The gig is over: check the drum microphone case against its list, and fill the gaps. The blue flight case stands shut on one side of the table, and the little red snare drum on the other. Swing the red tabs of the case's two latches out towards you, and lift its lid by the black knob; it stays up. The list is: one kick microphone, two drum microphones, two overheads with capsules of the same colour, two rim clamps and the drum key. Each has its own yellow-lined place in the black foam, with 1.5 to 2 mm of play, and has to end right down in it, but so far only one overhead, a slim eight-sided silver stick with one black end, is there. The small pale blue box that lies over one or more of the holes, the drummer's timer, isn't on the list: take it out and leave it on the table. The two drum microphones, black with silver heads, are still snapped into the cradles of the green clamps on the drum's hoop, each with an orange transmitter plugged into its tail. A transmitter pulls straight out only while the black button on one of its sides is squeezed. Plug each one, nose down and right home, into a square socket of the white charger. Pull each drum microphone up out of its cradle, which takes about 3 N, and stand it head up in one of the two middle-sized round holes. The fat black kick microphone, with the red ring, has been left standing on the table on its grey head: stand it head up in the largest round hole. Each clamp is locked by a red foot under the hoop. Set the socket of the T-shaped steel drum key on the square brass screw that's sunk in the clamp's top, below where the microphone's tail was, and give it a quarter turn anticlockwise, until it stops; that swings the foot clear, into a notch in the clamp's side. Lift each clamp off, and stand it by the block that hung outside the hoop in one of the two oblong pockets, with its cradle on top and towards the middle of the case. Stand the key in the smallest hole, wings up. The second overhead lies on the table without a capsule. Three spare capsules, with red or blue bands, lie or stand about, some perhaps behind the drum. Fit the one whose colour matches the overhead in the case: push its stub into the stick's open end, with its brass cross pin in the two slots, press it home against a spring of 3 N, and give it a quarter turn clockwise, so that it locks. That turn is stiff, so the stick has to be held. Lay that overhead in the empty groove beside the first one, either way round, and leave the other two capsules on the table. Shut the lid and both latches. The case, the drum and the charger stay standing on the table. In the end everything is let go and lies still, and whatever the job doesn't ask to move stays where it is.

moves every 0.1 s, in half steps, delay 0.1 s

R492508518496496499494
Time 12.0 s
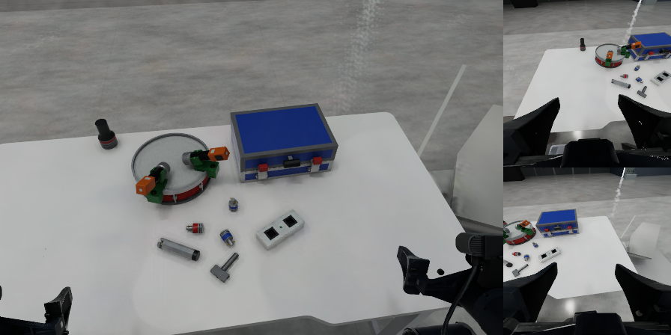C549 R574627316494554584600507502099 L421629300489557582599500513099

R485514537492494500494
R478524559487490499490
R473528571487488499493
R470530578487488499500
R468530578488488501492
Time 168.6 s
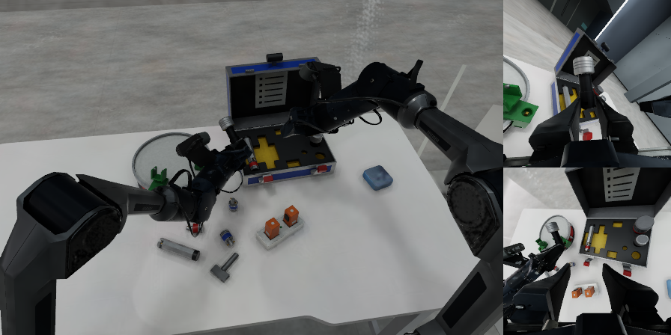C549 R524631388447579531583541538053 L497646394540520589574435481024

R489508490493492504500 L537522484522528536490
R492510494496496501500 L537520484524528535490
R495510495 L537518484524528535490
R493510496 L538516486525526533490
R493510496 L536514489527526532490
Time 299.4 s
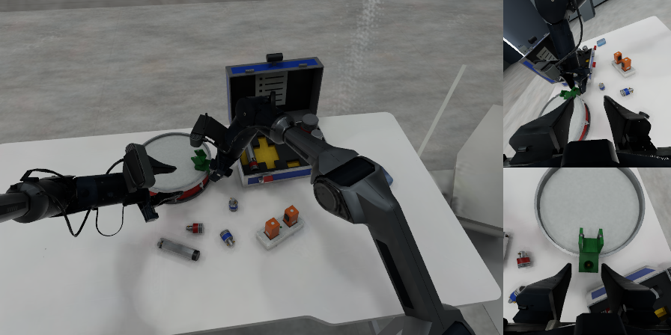C549 R480669394459591507523503597049 L464645366573546551537537415050

R494494508504502501460
R496494507504502501466
R495494505504500501468
R495494505504500501468
R495494505504500501468
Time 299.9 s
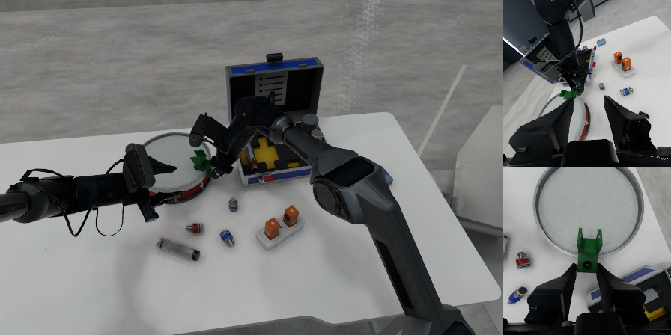C549 R480669395460591508523502597032 L464645366573546551537537415050

R497494505
R497496505
R497496505
R497496505
R497496505
R497496505
R497496505
R497496505
R497496503
R497492503
R497490503
R499480502
R499472502
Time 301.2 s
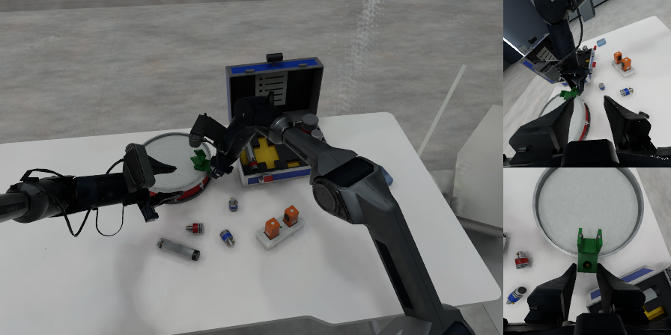C549 R480669395460591509523501597032 L464645366573546551537537415050

R498460500
R497452497
R497450497
R497448497
R497462495
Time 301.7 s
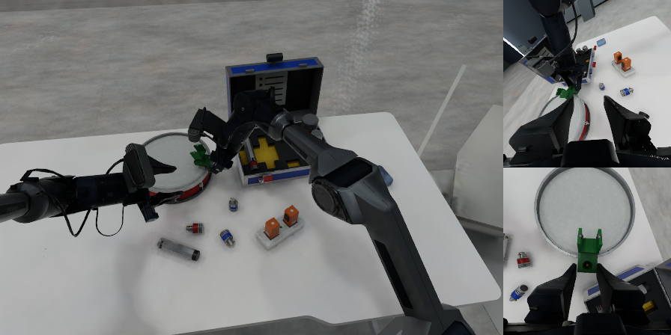C549 R480665396461592510523500597032 L464645366573546551537537415050

R498472492
R498482490
R501490487494498501490
R503494487494498500490
R505494486494498500490
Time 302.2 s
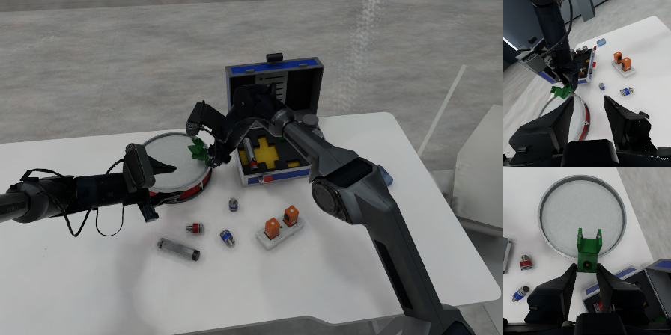C549 R479662397459590512524498597032 L464645366573546551537537415050

R505496488494498500490
R506498490
R506500492
R503500497
hold
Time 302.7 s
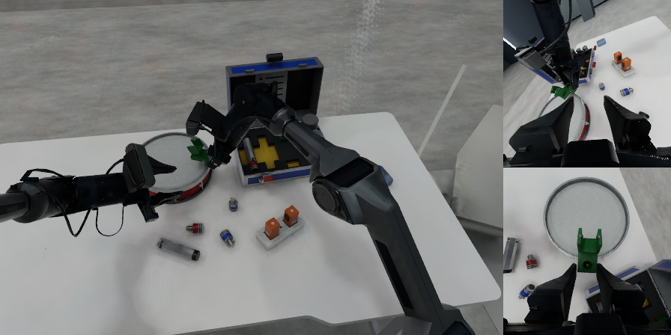C549 R479661395458590510523500597032 L464645366573546551537537415050

R502504500
R502504500
hold
hold
hold
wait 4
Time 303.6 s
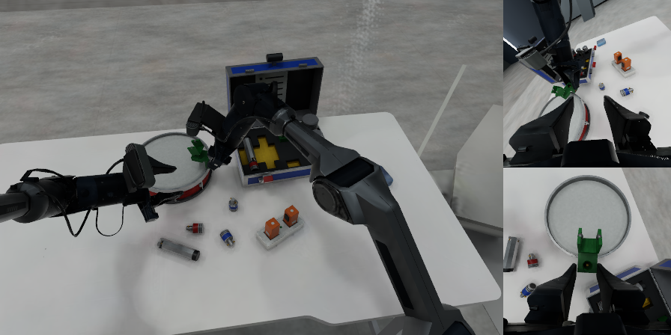C549 R479661395459591509523501597032 L464645366573546551537537415050

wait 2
R510492506500506500490
R520486507500512498490
R542480510496524499490
R559476514493534498490
R572478517491544496490
R579484519491548496490
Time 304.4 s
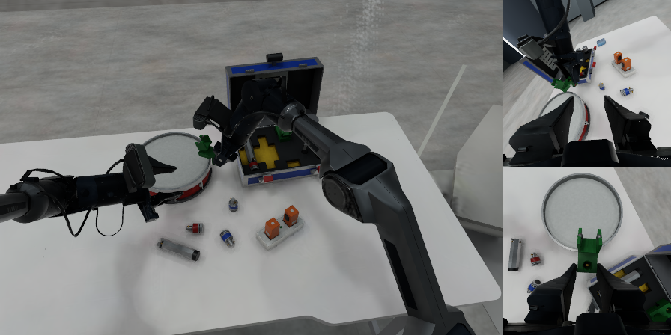C549 R486657395461591511538505592032 L464645366573546551537537415050

R581490516491548496490
R579494517491548496490
R579498517491548496490
R581500516491550498490
R580500515493550498490
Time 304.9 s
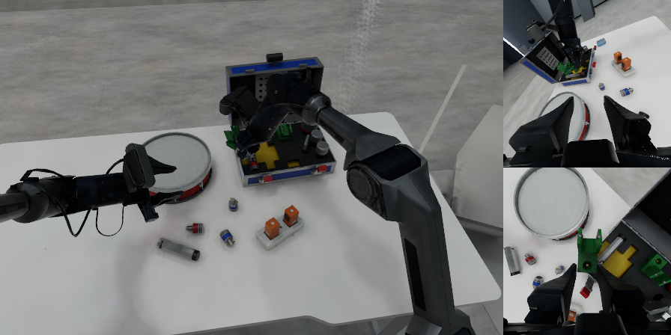C549 R500655397467593516564510577032 L464645366573546551537537415050

R580502515493548498490
R581502516493548498490
R581504516496548499490
R583508516496550499490
R578512515496548499490
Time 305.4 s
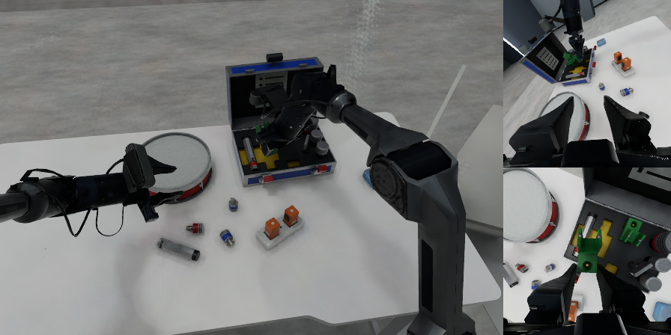C549 R516655399473594521586513550032 L464645366573546551537537415050

R554510511496534499490
R546518509495526497490
R539522508497522497490
R539526507497522497490
R531526507497518497490
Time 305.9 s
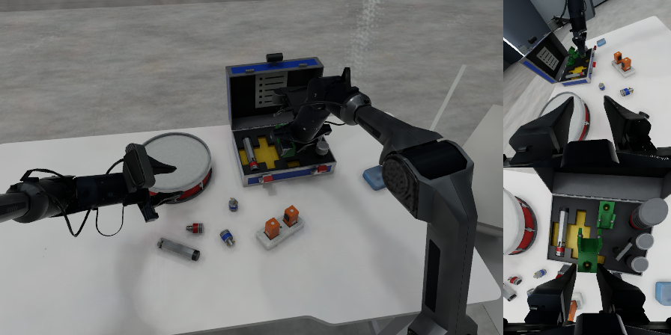C549 R526658401479595523595514529032 L464645366573546551537537415050

R522524507500512498490
R514522507500506498490
R512524505
R511522503499504496490
R509528502
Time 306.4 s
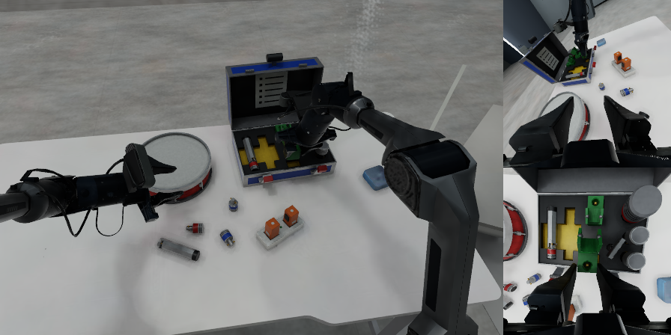C549 R529661401480595524596514523032 L464645366573546551537537415050

R507530502
R507526502
R507520502
R507516502
R507514502
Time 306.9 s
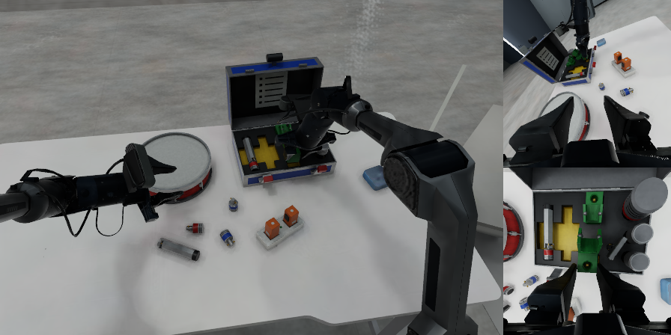C549 R529663401480595524596514522032 L464645366573546551537537415050

R507514502
R506510500
R504506501
hold
hold
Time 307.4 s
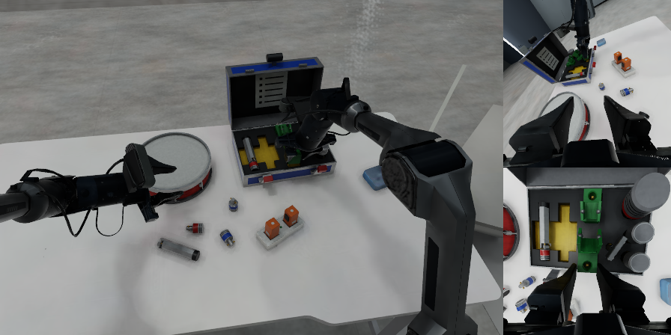C549 R530665401482596523597513522032 L464645366573546551537537415050

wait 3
R500504500
R500506500
R500514500
R502518500
R502516500
R502512500
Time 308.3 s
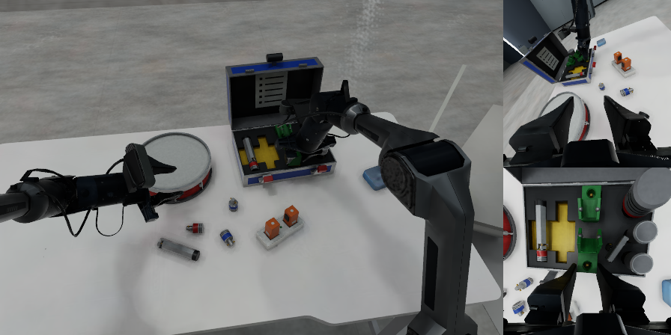C549 R530667402482596523597513521032 L464645366573546551537537415050

R503506503
R503504505
R506502507
R507502511
R506500509
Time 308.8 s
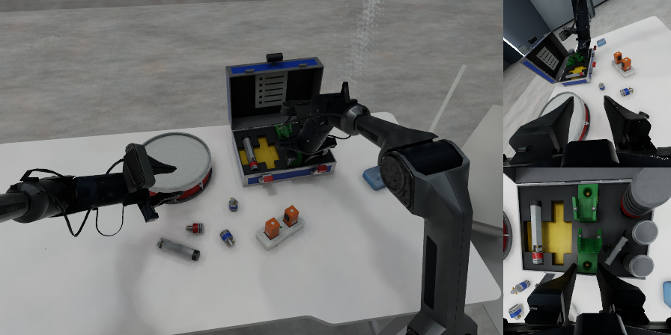C549 R531669403482596524597513521032 L464645366573546551537537415050

R508498506
R503500505
R503502503
R501504504
R500508502
R500508502
R500510502
R500508502
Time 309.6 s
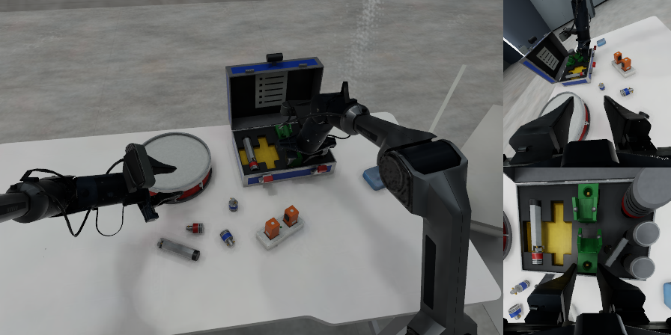C549 R531669403482596523597513521032 L464645366573546551537537415050

R500508502
R500506502
R500506502
R500506502
R500504502
R500504502
R500504502
R500504502
R500504502502498500490
R500506502504498499490
R500506500507498496490
R500506500509498496490
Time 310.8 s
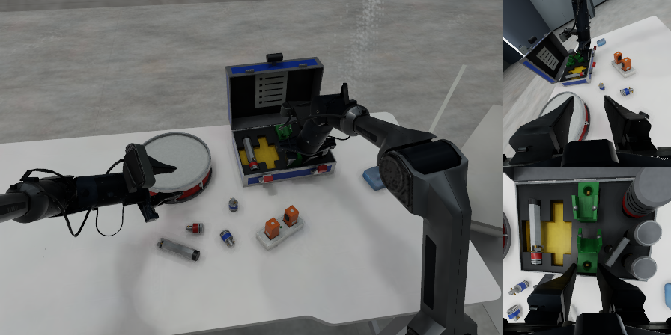C549 R531670403482595524597513521032 L464645366573546551537537415050

R500508498511500493490
R498506499511500493490
R498506499511500493490
R500506498511500493490
R499506496511500493490
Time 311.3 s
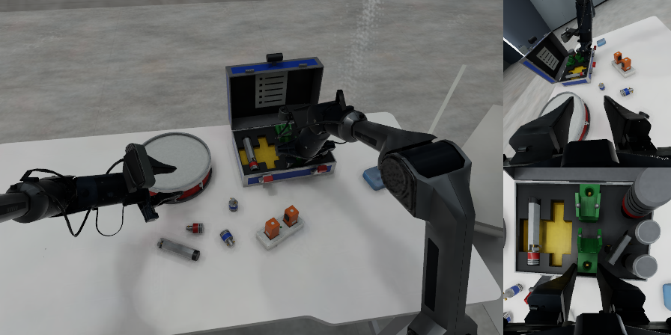C549 R531671402485594531597508523032 L464645366573546551537537415050

R499504496509500496490
R499504496509500496490
R499502494509500496490
R499504494507500494490
R499504494505500495490
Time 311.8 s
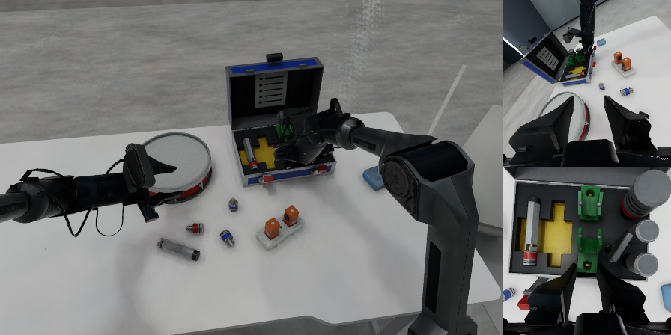C549 R531672402488592538597502524032 L464645366573546551537537415050

R499504494
R499504494
R499504494
R499504494
R499504494
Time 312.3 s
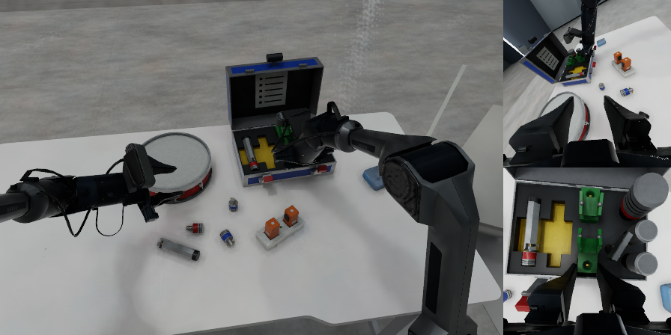C549 R531672402489591540597501523032 L464645366573546551537537415050

R499504496
R499504496
R501504496
R501504496
R501504496
R501504498
R501504498
R501502498
R501504498
R501502498
hold
hold
R501502498
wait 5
R500502498498502500514
R500502498498502500510
R500502498498500500508
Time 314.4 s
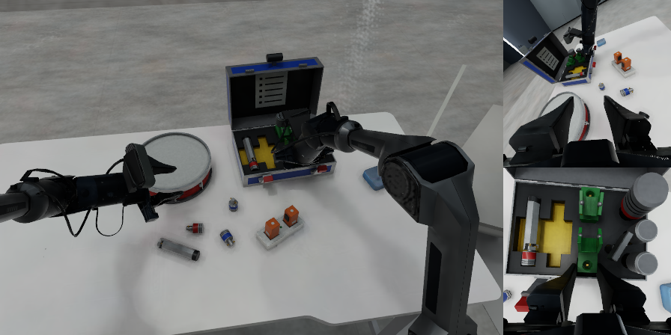C549 R531672402490591540597501523037 L464645366573546551537537415050

hold
hold
hold
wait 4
R500490500 L495498497500492502500
R501484498 L491496496503486503500
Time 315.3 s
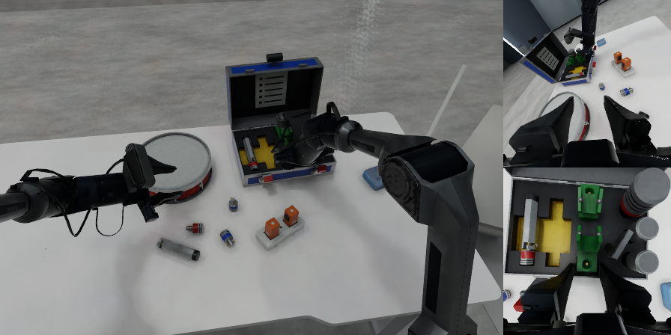C549 R531672401490592539597501523042 L464645366572546551537537415050

R502464493 L476494494506472509500
R503444489 L465494492509464512500
R501424487 L454492491508456515500
R499412488509498502500 L448492491508454515500
R482408486511488503500 L444492490504452515500
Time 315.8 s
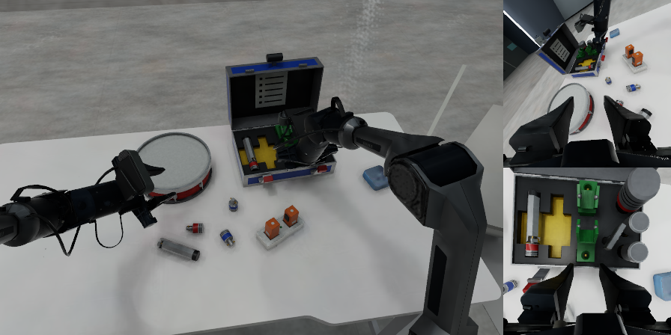C549 R532666397492593535597500522042 L457642363555547569553545428050

R466408482513480503500 L441490486502454516500
R444422473513468503500 L438490485495454514500
R429434466511460503500 L435492481490454511500
R445450479511470503500 L453496487491466506500
R445462477509468502500 L455498485489468505500
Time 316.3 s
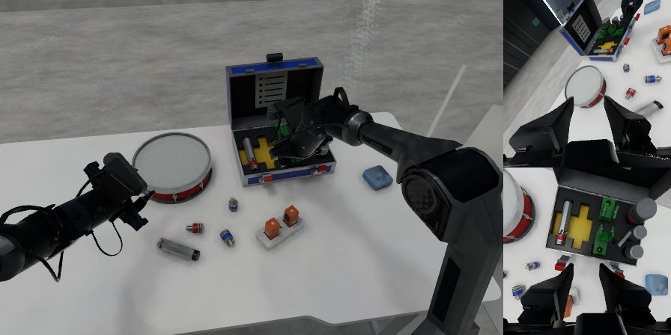C549 R524656391485592535592500539042 L447639361529551581567550445050

R437470473508462500500 L452496481484466502500
R427474465506456499500 L443494478479460497500
R418476461506452500500 L439490479476458494500
R418480461506452500500 L443486480474460486500
R418488461506452500500 L449486480473466484500
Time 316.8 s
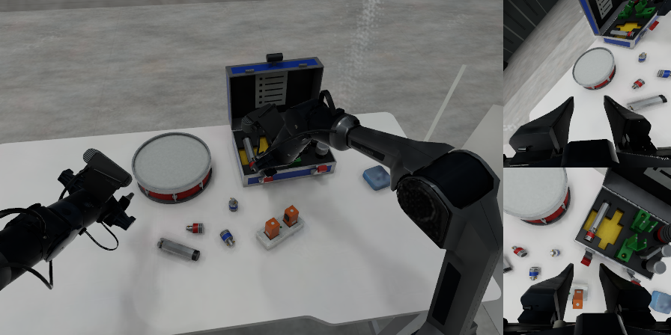C549 R512655383478593529577499564042 L436638357508560579581543459050

R420494461504452499500 L456488480472468480500
R418496461504450501500 L458488480471468476500
R418498461504450501500 L460488481473470474500
R418498461505452503500 L462488481474472472500
R445492477505468503500 L478490487484484479500
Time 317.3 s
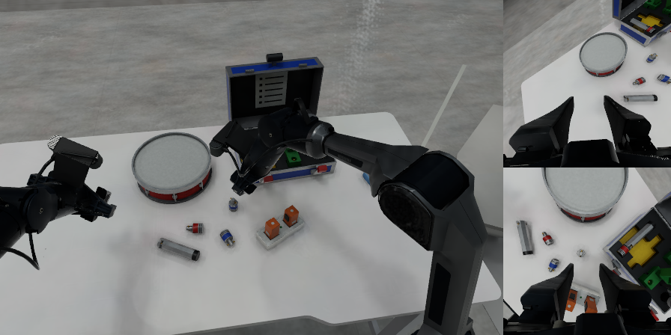C549 R496658373471594518550499587042 L425636353500574567594523474050

R445494477505468505500 L481492488486484479500
R437498473505464505500 L478492487483482475500
R450496482505472505500 L483492490486486479500
R442502476505470505500 L490496494489492482500
R440506474505468505500 L493500496490494484500
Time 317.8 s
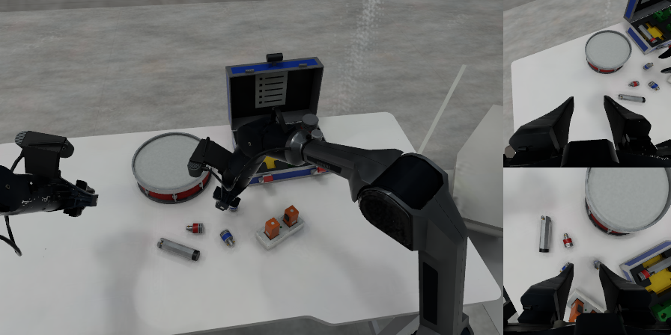C549 R486661366468594509528500596042 L420634350503580561599507486050

R445504479505472505500 L495500497491496488500
R449508480503474503500 L498500500494498493500
R457506486503478503500
R462506489503480503500 L501502504
R467504492503484505500 L501502504
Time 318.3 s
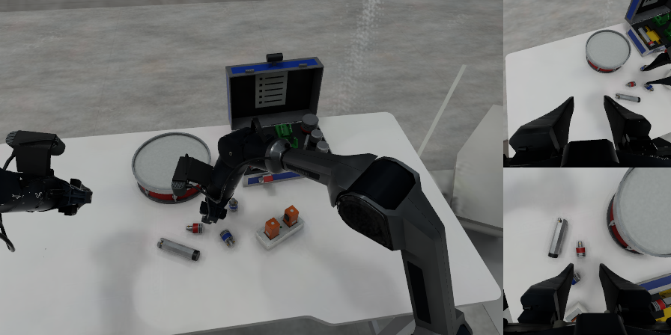C549 R477667361468595502509501600042 L419634349506581558599501489050

R469500493503488505500 L503502503
R475492498505492505500
R478490502505494505500
R480490501503494505500
R480494503503494505500
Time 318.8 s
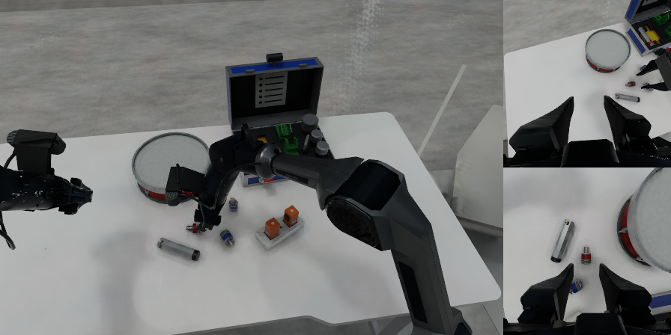C549 R474670359468595498501503600042 L419634349506582557599500489050

R480496501503494505500
R480496501503494505500
R482490503505496505500
R485484504505498505500
R487480505506500507500
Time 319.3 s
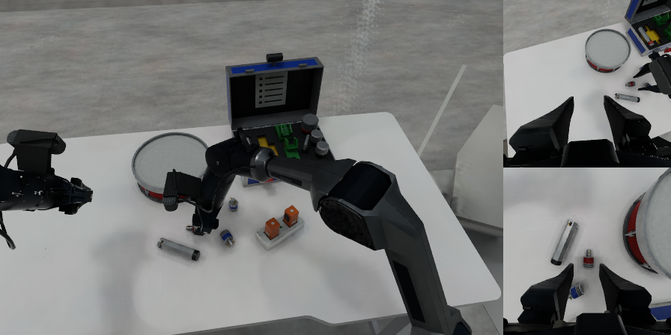C549 R472673358469595496497504600042 L419634349506582557599500489050

R489480507506500507500
R490480509505500505500
R490480509505502505500
R490482509505502505500
R493486506503502505500
R495488505
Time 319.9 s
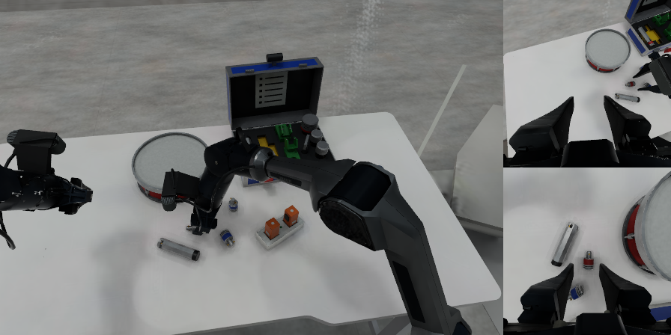C549 R472672358468595496497503600042 L419634349506582557599500489050

R497492505
R499496502
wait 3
R498510500
R494520501
R488532503
